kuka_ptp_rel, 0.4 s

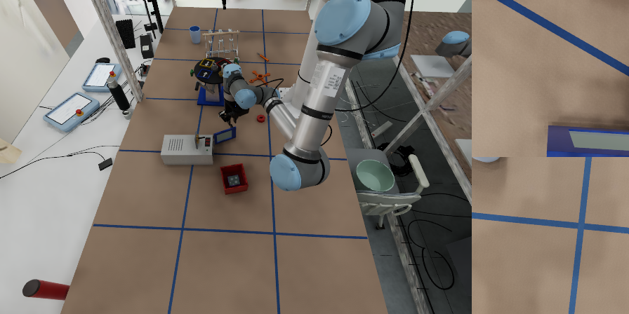R joints 87 -88 93 -95 135 -2, 506 -773 196, -4 2 -100, 10 -100 -3, 87. L joints -37 -109 -112 -90 -115 -182, 409 272 117, 0 0 -100, 88 48 0, 30. Camera 377 1107 1048, 1 -55 -83, -100 -3 1

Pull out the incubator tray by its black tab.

R: GRIP(87.0)
L: PTP_REL {A1 -1.46, A2 4.04, A3 -2.62, A4 -3.30, A5 0.55, A6 13.01}
L: GRIP(30.3)
